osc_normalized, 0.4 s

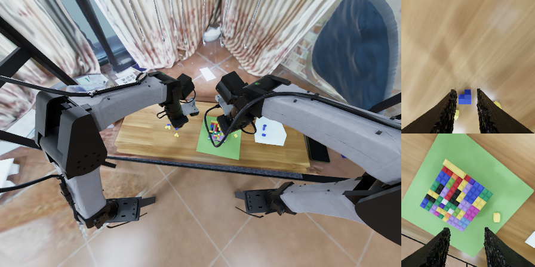R 278 -150 100, 16 5 -99, 34 -94 1, 39. L 342 55 30, 1 -1 -100, -88 -47 0, 25. Camera 60 -23 555, 40 -4 -92, -5 -100 2

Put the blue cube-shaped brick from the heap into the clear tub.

[0.000, 0.000, 0.000, 0.000, 0.000, 0.000, 0.15, 0.001, 0.001, 0.001, 0.004, 0.005, 0.000, 0.48]
